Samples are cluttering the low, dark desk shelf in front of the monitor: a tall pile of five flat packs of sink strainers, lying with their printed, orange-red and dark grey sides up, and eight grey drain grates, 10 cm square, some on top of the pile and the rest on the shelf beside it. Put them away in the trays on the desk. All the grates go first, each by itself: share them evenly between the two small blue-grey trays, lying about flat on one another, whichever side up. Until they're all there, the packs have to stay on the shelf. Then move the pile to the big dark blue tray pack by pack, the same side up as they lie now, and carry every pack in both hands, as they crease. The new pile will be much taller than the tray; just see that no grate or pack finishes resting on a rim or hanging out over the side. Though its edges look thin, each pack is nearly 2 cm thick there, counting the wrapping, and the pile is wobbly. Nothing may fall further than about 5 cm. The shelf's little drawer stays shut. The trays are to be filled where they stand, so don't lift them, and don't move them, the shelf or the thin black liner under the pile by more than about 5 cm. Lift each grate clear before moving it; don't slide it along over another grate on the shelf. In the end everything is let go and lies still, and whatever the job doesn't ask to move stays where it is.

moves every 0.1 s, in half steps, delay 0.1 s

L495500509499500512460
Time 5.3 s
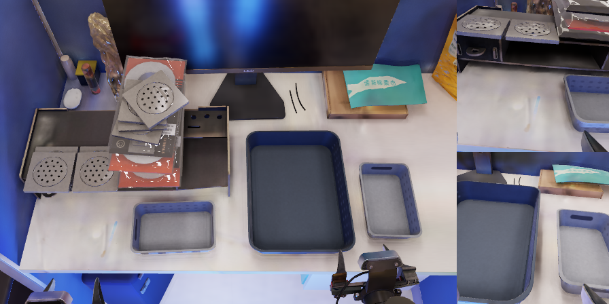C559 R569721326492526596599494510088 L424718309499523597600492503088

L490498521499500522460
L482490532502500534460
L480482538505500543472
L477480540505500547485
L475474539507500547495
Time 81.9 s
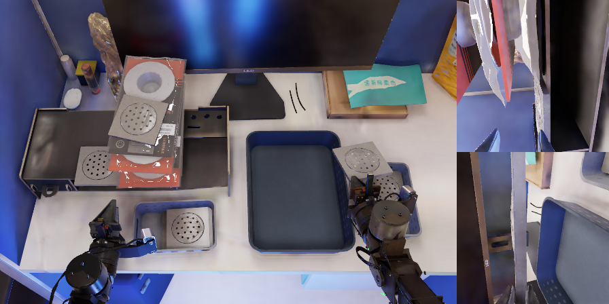C559 R569713361497536593506593464010 L437714349497507600496600492029

R555534490494522499491 L482490500509482491500
R543528493494518499491 L484490500509484493500
R525520497496510500491 L486492500507488495500
R523520497496510500491 L488494501504492496500
R523522497496510500491 L490494501504494496500
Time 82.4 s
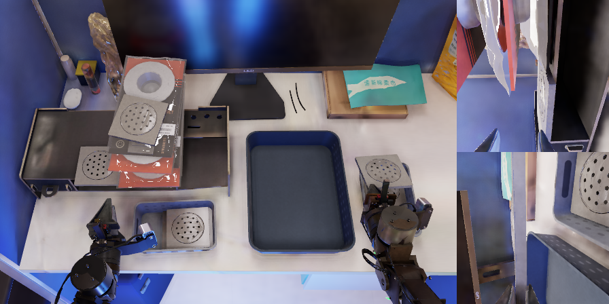C559 R578717359509538592503592461010 L435714350490505599500600495029

R525522495496510500491 L492496499502494498500
R521520494496508500491 L492496499502494498500
R519518496496508500491 L492496499502494498500
R519518496496508500491 L494496499
R519518496496508500491 L496498500
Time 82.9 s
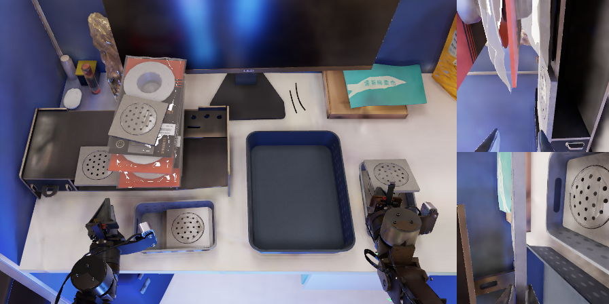C559 R582719358514539591501592460010 L434713350488504599501600496029

R519518496496508500491
R512516497496506502491
R506514499
R504514498
R504512498
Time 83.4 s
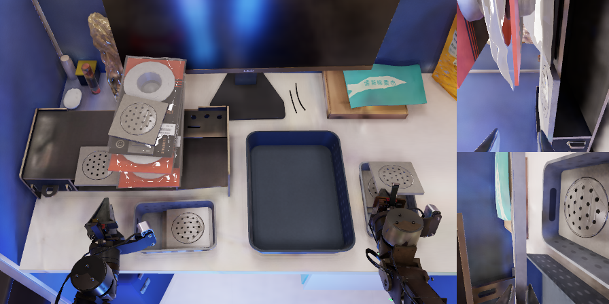C559 R584720358517540590500591460010 L434713350487503599501600497029

R502512498
R502512498
R502508498
R502506498
R500504498
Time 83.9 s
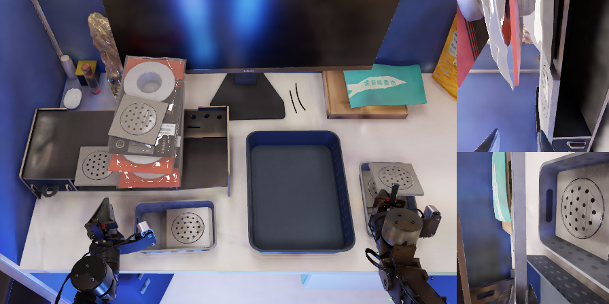C559 R584721358517541590500591459010 L434713350487503599501600497029

hold
hold
hold
R501516510490500499491 L498516514
R500532520478500499491 L497532530500498500500
R501542522474500499491 L496536538502496500500
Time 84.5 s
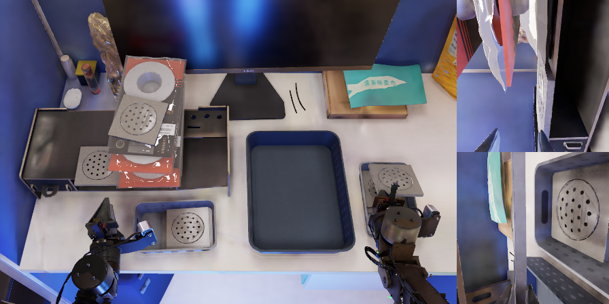C559 R585724360518546587499588453010 L434717352486505599501600495029

R500546520474500499491 L498532536
R501538512484500500491 L499514528
R499526508492500499491 L498500520
R499512506 L500494518502500498500
R500500504 L500498516
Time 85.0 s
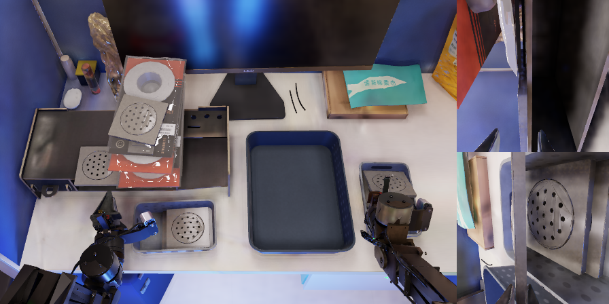C559 R585732362518557580499582442010 L433721358484503599501600497029

R500494504502500500515 L500502516
R500494504502500500515 L500504516
R500496502502500500511 L500504514
L501504512498500502500
R498508496 L501504510
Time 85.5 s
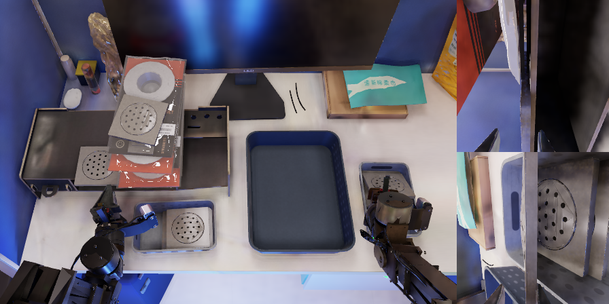C559 R585731363518556581499583444023 L432721362483503599502600497029

R499516492 L501504510
R498522486 L501502510
R498526482 L499502512
R495512477 L499504512
R493498473 L501504510
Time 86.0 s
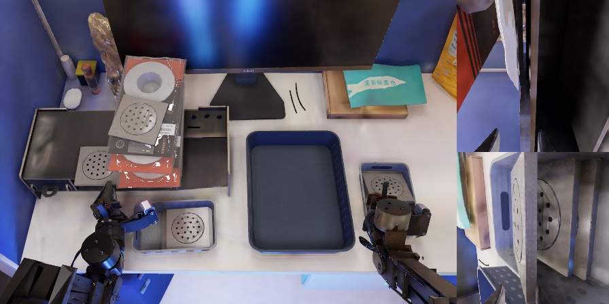C559 R584735359518556581499583444023 L431721364482503598501600497029

R493474475 L503504510
R495470475 L501502508500500500500
R497474477494498499500 L501502506
R498490484494498499500 L502500504
R497494488494498499500 L502498504
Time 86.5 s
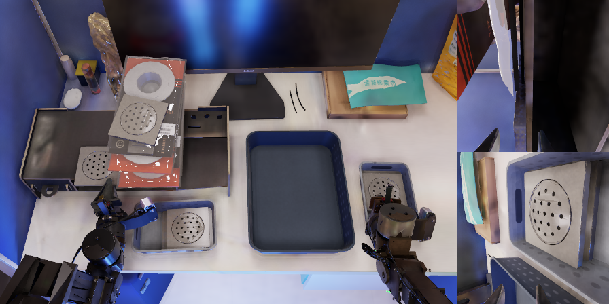C559 R584727356518554582499584446023 L432721365482503598501600497029

R497492490494498501500
R497486492
R495490491
R495494491
R495494491
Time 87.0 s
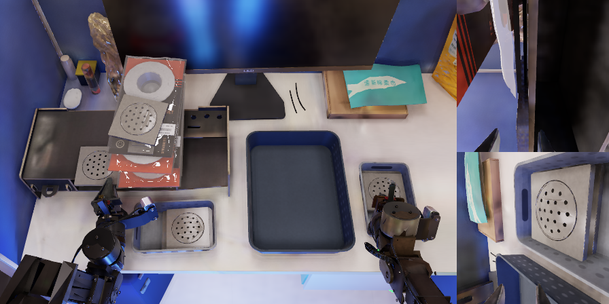C559 R584723354518555582499583445023 L432721366482503598502600498029

R495494493
R497496494
R496502496
R496504496
R496506498 L500500500500500500471
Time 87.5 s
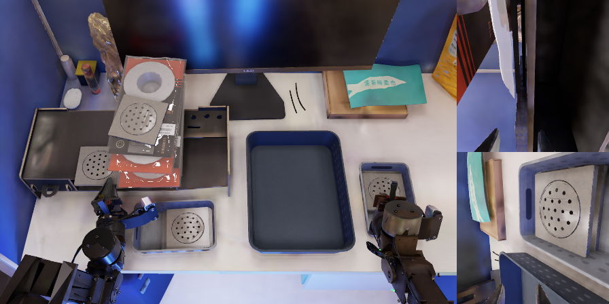C559 R583721354518555582499583444023 L432721366482503598501600497029

R496506498 L500500500500500500471
R496506498 L500500500500500500485
R496506498 L500500500500500500492
R496504498 L500500500500500500492
R498504498 L500500500500500500492
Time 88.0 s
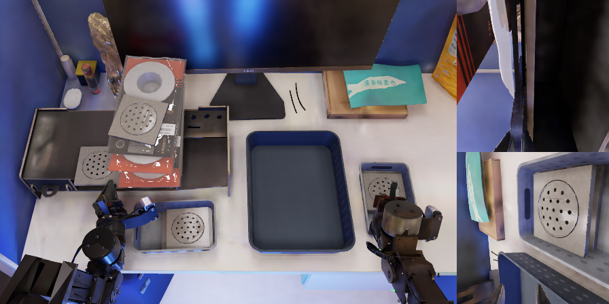C559 R583721353518556581499583444023 L432721366482503598501600497009

hold
hold
hold
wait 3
L500490500
L498480500504500500492
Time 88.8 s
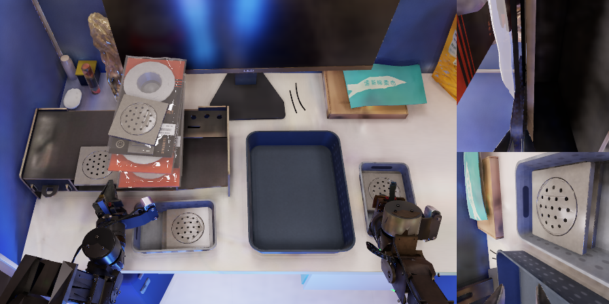C559 R583722353517556581499582443023 L432721366482503598501600497009

L497468494
L493452489508500501492
L490452465508502503492
L487464440
L491476453
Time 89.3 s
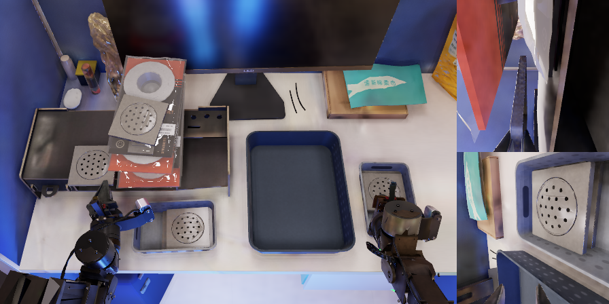C559 R583722353517556581499582443023 L430715359483502599501600498009

L493484453504502502492
L491490437502504502492
L488486426
L493482453506502501492
L495486453504504502492
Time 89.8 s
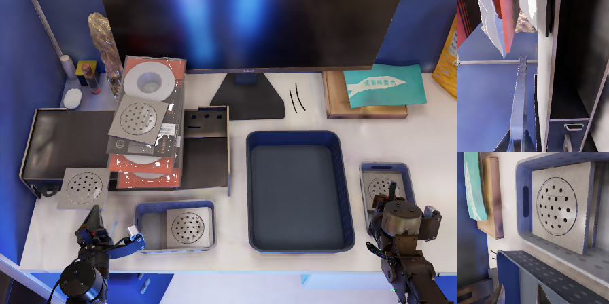C559 R583722353517556581499582443023 L428714345485503599500600497009

L495488437502508504492
L495492435502508504492
L509496453497516508492
L522498464493524511492
L535500476486534515492
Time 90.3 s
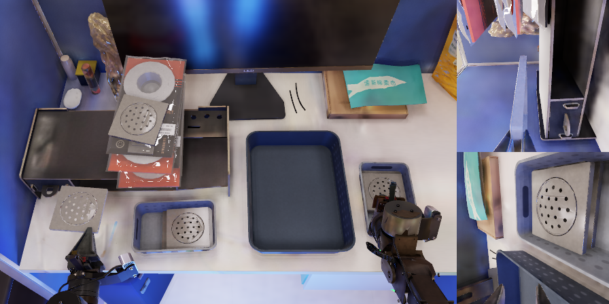C559 R583722353517556581499582443023 L428712333494504600496600495009

L540506484484538516492
L544510487482538518492
L544506487484538518492
L544504487484538518492
L544504487484540518492
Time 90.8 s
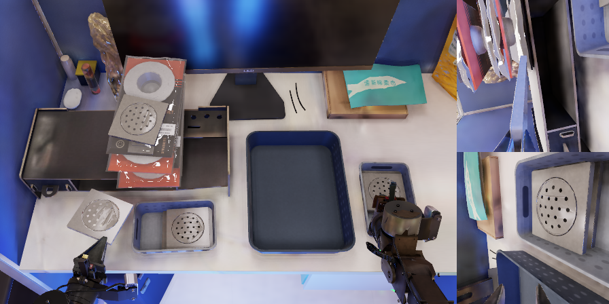C559 R583722353517556581499582443023 L438714329522519596482597485009

L544502487486540517492
L542502485486540517492
L542500485486540517492
L542500485486540517492
L541504495486540517492
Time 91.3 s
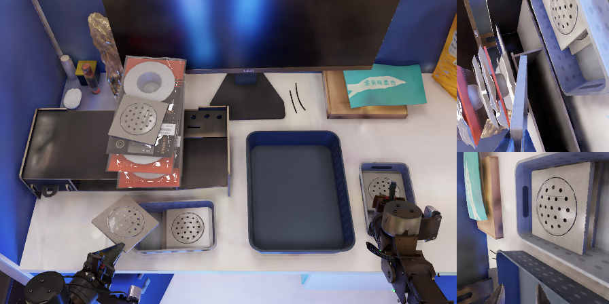C559 R583722353517556581499582443023 L447715327546535581465592480009

L540506503486540517492
L541504513488540517492
L542504519488542517492
L542504519488542515492
L540504517488542515492
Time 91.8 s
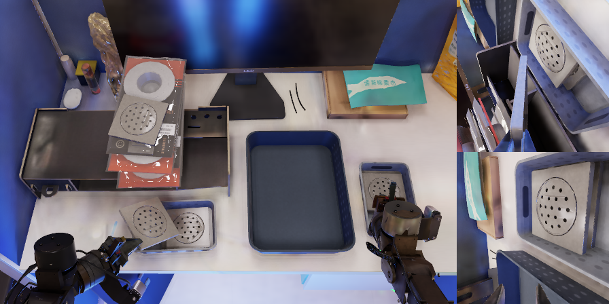C559 R583722353517556581499582443023 L457717332562553557446582482009

L540504517486542515492
L539504515486540513492
L528502503491528507492
L524502501493526505492
L526498505493526505492
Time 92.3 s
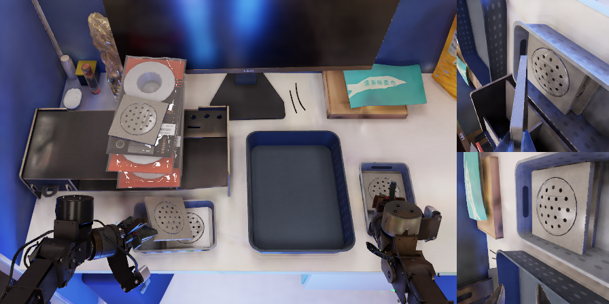C559 R583722353517556581499582443023 L462719336567564538436576487009

L526498505492524503492
L522498499492520501492
L518498498494518501492
L518496500494518501492
L518496500494518501492
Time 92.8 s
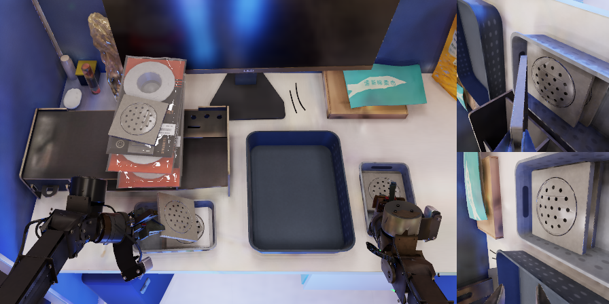C559 R583722353517556581499582443023 L466720339568569525431571492009

L518496498494518501492
L515496496496512500492
L509494493498506498492
L507494493
L507494495
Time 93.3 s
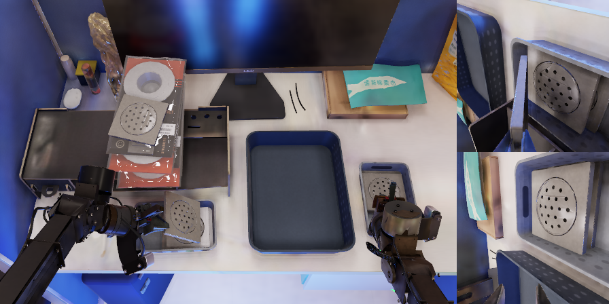C559 R583722353517556581499582443023 L468720339568571520429570495009

L505494494
L505494494
L505494494
L504494496
L502494498
L502496498
hold
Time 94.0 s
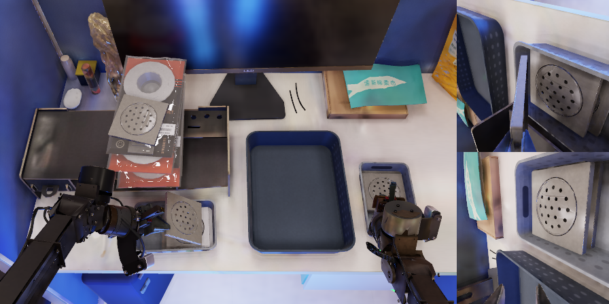C559 R583722353517556581499582443023 L468719338569570519429571495009

hold
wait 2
L504512504
L509524509
R475490507504490500500 L511534509
R450480512508480503500 L511538509496500500492
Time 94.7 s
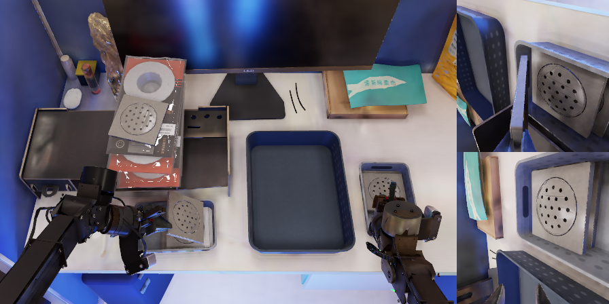C559 R582722353516556581500582443023 L470722339569569519430571496009

R431470518511472507500 L507528507
R427462524515470508500 L506520503
R437466521515474506500 L504514500
R437466521515474506500 L502512500
R431466520513472508500 L500510502
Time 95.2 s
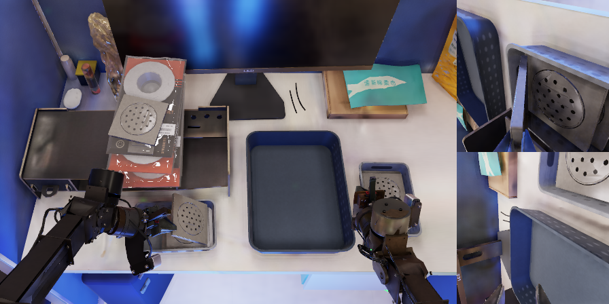C559 R565716357493549587508587452023 L471725340570569518430571496009

R437466519513474508500 L500508500
R437466519513474506500 L500508500498498500516
R431464520513472506500 L500508500498498500516
R435466519513474508500 L498506500498498502512
R437466519515474508500 L492512499
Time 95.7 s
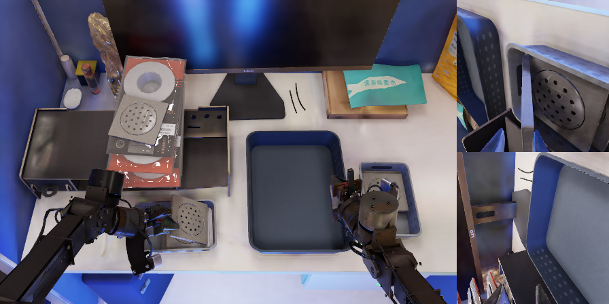C559 R551710361472541587512591461023 L471726340570569518430572496023

R431464518515472508500 L488516499
R436464517513474506500 L486518498
R436462517515474508500 L482518500
R431462518515472508500 L480520500
R436466515513474508500 L482520498
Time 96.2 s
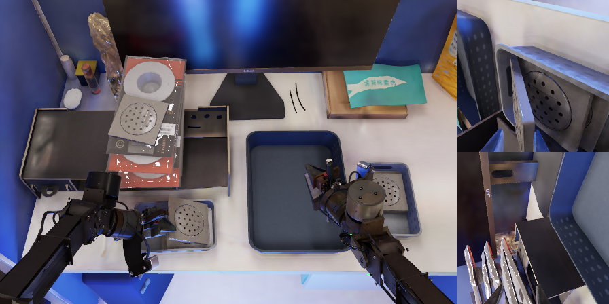C559 R537705365455532583514595471023 L468729340569570518430571495023

R434462515515474508500 L486520498
R430462516515472508500 L488522501
R436464513515472506500 L488522501
R436464513515472506500 L490526499
R432462514515470508500 L490528499
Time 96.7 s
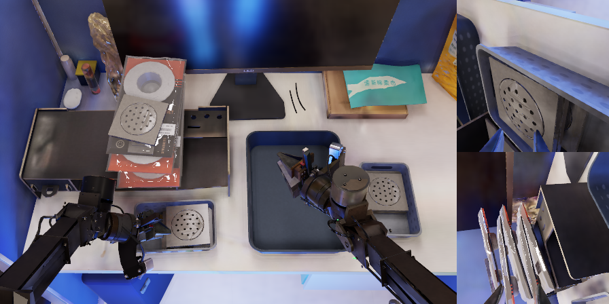C559 R523699368437523574514597482023 L466733340570569518430571495023

R436464511513474508500 L492526499
R436464511513474508500 L488520499
R432462512515472508500 L484518498
R439466509515472508500 L484516498
R437464509515472508500 L482504496
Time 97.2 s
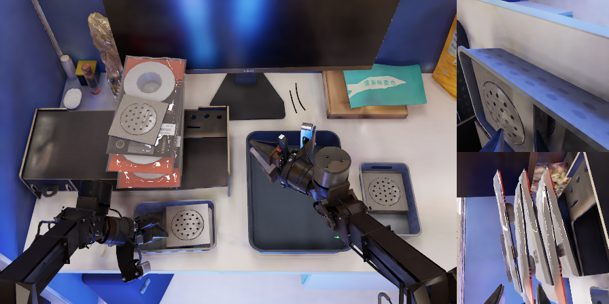C559 R508692372421513560511599493023 L463737340570569519430571495023

R432462512515470508500 L479490494
R439464507513474508500 L479486492
R439466507513474508500 L481464494500498500500
R433462508515470508500 L482444496500496500500
R439468507513472508500 L484444496
